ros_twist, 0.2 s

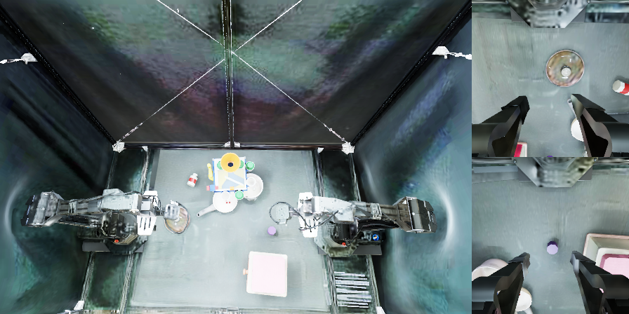R 11 -279 235, 0 0 -100, -100 0 0, 49. L 10 283 238, -1 0 -100, 100 0 -1, 50. Camera -188 -37 1241, 41 1 -91, 1 -100 -1

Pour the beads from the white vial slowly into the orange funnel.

finished: true
